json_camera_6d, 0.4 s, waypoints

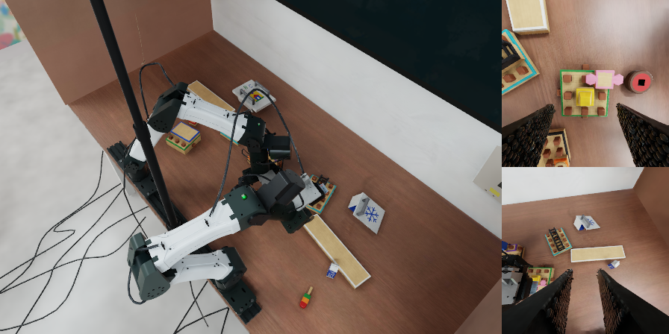R 145 119 937, 63 16 76, 47 71 -53, 34. L 42 77 1156, 12 75 65, -88 38 -28, 88. Camera 1070, 0 -59 -81
{"right": {"position": [0.145, 0.119, 0.937], "rotation": [0.620, -0.690, -0.372, 0.467, 0.706, -0.532], "gripper": 0.034}, "left": {"position": [0.042, 0.077, 1.156], "rotation": [0.462, 0.534, -0.708, -0.879, 0.383, -0.285], "gripper": 0.088}}

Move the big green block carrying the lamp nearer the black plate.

{"right": {"position": [0.144, 0.118, 0.939], "rotation": [0.620, -0.688, -0.378, 0.470, 0.711, -0.523], "gripper": 0.034}, "left": {"position": [0.040, 0.077, 1.162], "rotation": [0.462, 0.533, -0.709, -0.879, 0.384, -0.283], "gripper": 0.088}}
